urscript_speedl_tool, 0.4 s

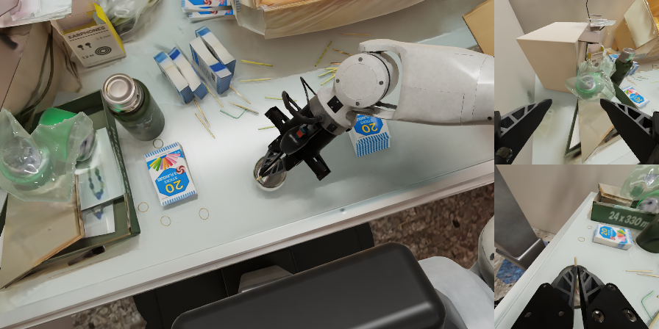R 36 824 135, -60 64 -48, -63 0 78, 3. L -427 661 4, 4 59 80, 100 0 -5, 82. Camera 890, 0 98 18, 100 0 0

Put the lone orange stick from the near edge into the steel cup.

speedl(in_tool([-0.001, 0.000, 0.000, 0.00, 0.00, 0.00]), a=5) # right
rq_move(248) # right
speedl(in_tool([0.000, 0.000, 0.000, 0.00, 0.00, 0.00]), a=5) # left
rq_move(0) # left
